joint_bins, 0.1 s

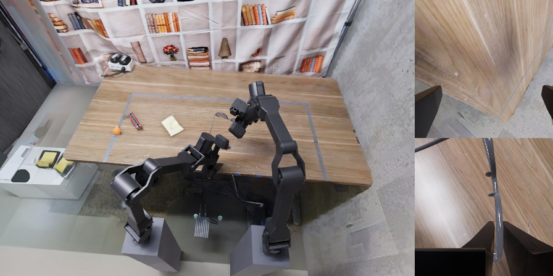R joints 12 113 106 -56 -16 -47, 458 -106 186, 37 36 -86, 85 -49 16, 5. L joints -38 97 50 9 13 -96, 329 -59 99, 46 -65 -60, 56 -31 77, 84. Camera -168 -2 945, 57 3 -82, 7 -100 1

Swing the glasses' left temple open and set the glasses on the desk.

128 128 128 128 128 128 0 130 126 127 127 129 129 255
